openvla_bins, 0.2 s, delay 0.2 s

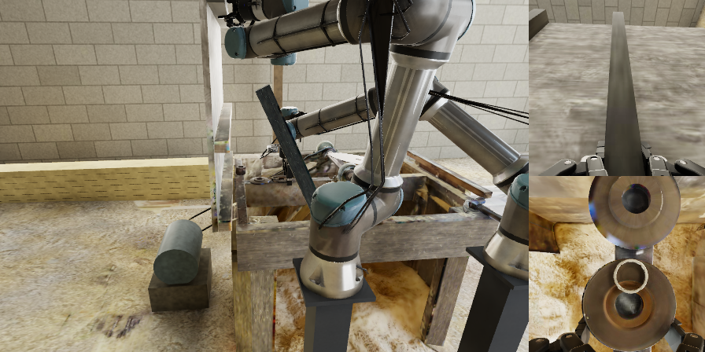R 103 23 1380, 1 93 36, -11 -36 93, 79. L -135 -536 1003, -72 -27 64, -2 93 37, 37. Camera 531, 0 -93 -37

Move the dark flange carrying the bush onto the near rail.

144 115 110 128 128 128 114 128 128 128 128 128 128 1
